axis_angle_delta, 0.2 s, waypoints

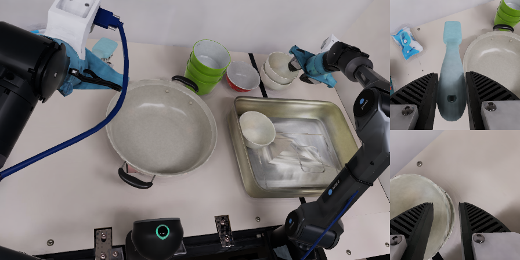R 485 -479 90, 52 -21 -83, -61 -77 -19, 29. L 273 174 300, 64 -26 -72, -37 -93 0, 30. Camera -107 193 734, 48 -35 -80, -18 -94 30

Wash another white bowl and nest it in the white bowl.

right position: -1.4 1.2 4.8; rotation: -0.32 -0.67 0.67 1.7; gripper: 3.0
left position: 0.0 0.0 0.0; gripper: 0.0
